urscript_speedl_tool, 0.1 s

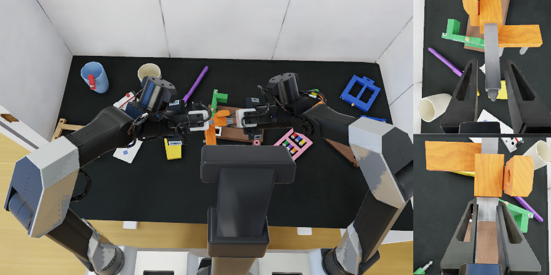R 57 735 360, -82 55 18, -7 -41 91, 20. L -38 695 336, 57 74 37, 6 41 -91, 29. Camera 968, -1 92 39, 100 1 0

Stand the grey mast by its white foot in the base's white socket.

speedl(in_tool([0.000, 0.000, 0.000, 0.00, 0.00, 0.00]), a=5) # right
rq_move(255) # right
speedl(in_tool([0.005, -0.001, -0.003, 0.00, 0.00, 0.00]), a=5) # left
rq_move(174) # left
